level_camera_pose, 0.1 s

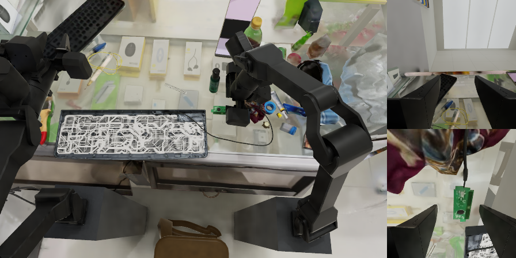R 109 754 350, -23 97 -1, -5 -2 -100, 55. L -303 508 395, 9 13 99, 100 0 -9, 44. Camera 785, 1 94 34, 100 -1 0
R527688338477597499495498400055 L424627349509513599600500491044

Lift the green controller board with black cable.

R528689336478597498495497400051
